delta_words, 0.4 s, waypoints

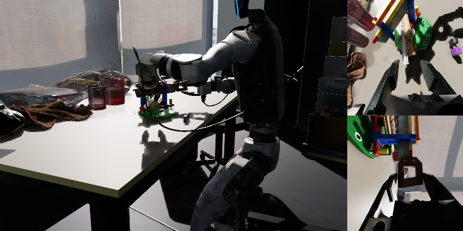R 41 213 1291, -98 0 21, 0 -100 1, 52. L -82 227 1082, -2 72 69, 92 29 -27, 42. Camera 312, 0 26 97, 100 0 0

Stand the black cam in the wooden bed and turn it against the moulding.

R right 0 close 40 L right 20 up 12 away 3 tipaway 4 cw 17 tipleft 25
